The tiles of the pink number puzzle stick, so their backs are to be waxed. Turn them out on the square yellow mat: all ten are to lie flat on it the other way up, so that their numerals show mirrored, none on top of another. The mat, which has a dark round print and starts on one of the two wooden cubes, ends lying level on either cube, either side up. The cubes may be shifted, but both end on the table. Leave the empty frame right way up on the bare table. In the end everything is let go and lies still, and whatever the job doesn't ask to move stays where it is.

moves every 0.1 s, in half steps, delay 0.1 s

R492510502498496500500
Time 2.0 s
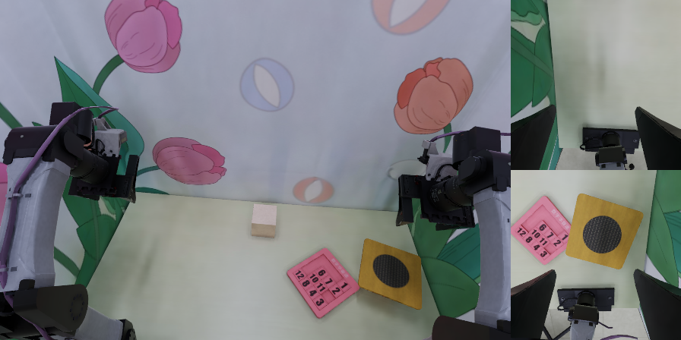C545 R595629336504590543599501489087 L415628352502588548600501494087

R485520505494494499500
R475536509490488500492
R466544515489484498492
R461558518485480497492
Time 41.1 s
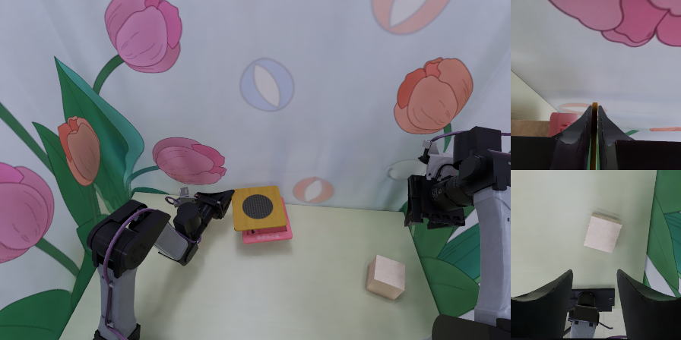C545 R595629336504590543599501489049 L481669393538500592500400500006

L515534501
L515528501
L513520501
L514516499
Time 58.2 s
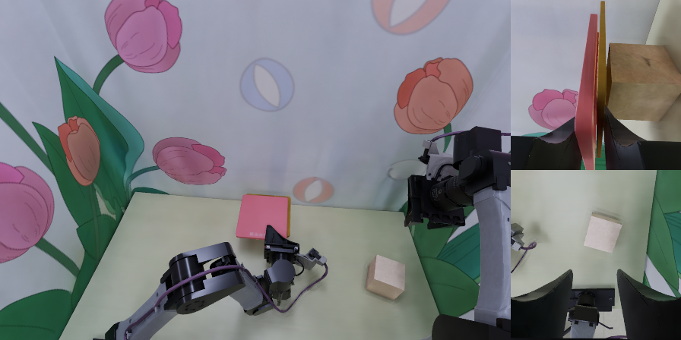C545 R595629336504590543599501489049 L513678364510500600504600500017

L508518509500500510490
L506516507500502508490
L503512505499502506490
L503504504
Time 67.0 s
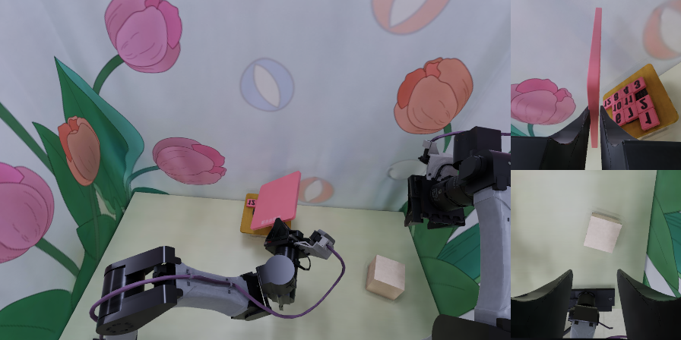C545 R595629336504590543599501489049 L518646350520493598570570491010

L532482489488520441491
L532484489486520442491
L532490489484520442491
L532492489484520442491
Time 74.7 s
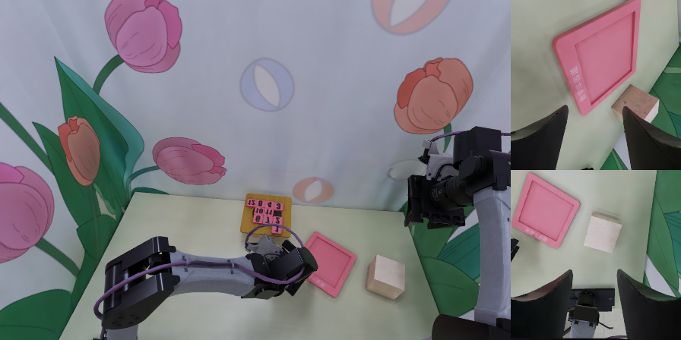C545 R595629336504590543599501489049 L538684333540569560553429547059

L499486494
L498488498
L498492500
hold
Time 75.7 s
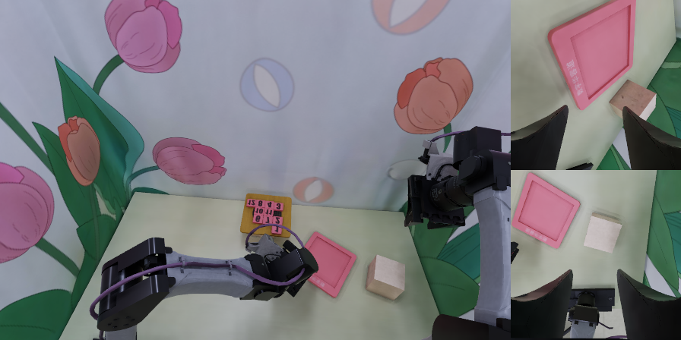C545 R595629336504590543599501489049 L538682332542568560552428546059

hold
hold
hold
hold
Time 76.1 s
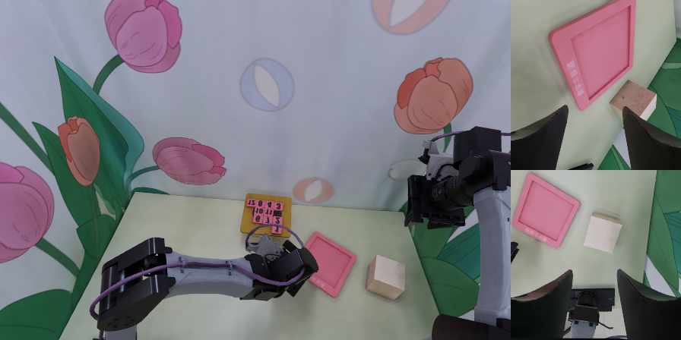C545 R595629336504590543599501489049 L538682332541568560553428546059

hold
hold
hold
hold
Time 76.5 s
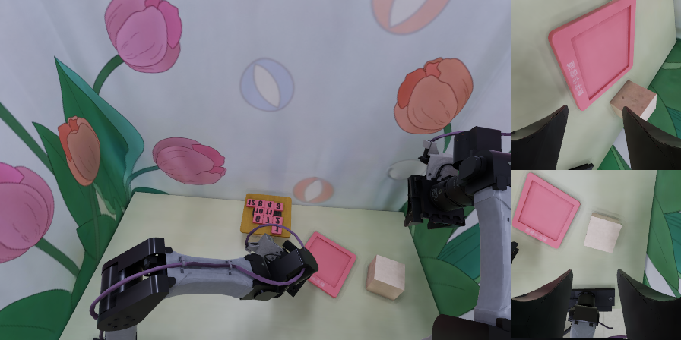C545 R595629336504590543599501489049 L538682332541568560553428546059

done
